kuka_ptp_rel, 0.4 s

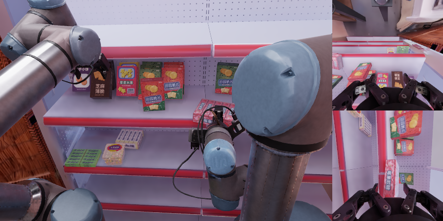R joints 114 -87 157 -229 -117 101, 371 -103 29, 94 -9 -32, 32 -3 95, 80. L joints 71 -126 113 -104 -82 -15, 377 332 206, 48 -1 -88, 2 100 -1, 87. Camera -344 -3 540, 83 10 -54, 9 -99 -4

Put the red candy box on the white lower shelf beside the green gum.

R: PTP_REL {A1 -3.02, A2 1.54, A3 -2.56, A4 0.60, A5 2.84, A6 -1.10}
R: GRIP(79.7)
L: GRIP(87.5)
